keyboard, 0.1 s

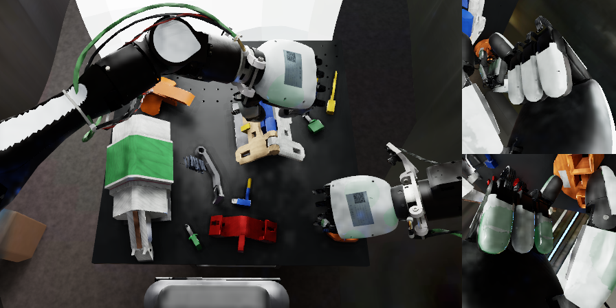R 188 673 160, -4 97 -25, 100 4 -2, 30, tips 40 98 68, 43 46 77, 23 76 1, 39 72 -12, 53 71 -25. L 55 557 309, 3 93 -37, 100 0 9, 21, tips 34 -96 75, 36 -53 81, 15 -76 10, 30 -76 -4, 44 -76 -15. Camera 700, -2 92 39, 100 3 0

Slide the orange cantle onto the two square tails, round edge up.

R> r3 x3 L> z6
